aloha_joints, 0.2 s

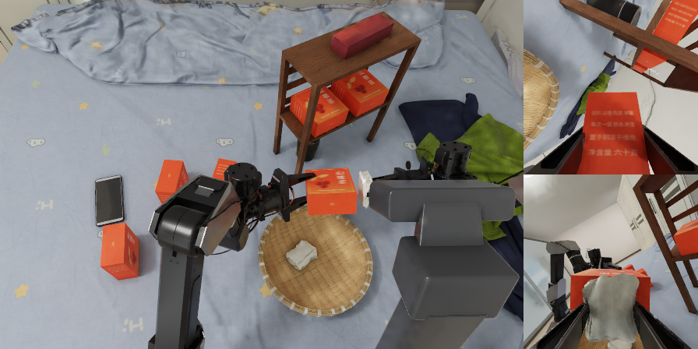R joints 17 107 -50 -46 67 0, 361 -77 234, 5 99 -12, 86 -11 -50, 42. L joints -22 112 -41 -71 -45 -101, 383 50 209, 36 -93 -13, 52 8 85, 49. Camera 0 194 876, 53 -4 -85, -4 -100 2
[-0.384, 1.956, -0.715, -1.236, -0.792, -1.771, 0.52, 0.292, 1.868, -0.867, -0.794, 1.174, -0.002, 0.45]

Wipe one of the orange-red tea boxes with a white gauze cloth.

[-0.384, 1.956, -0.716, -1.236, -0.792, -1.771, 0.07, 0.298, 1.947, -0.956, -0.794, 1.162, 0.017, 0.00]
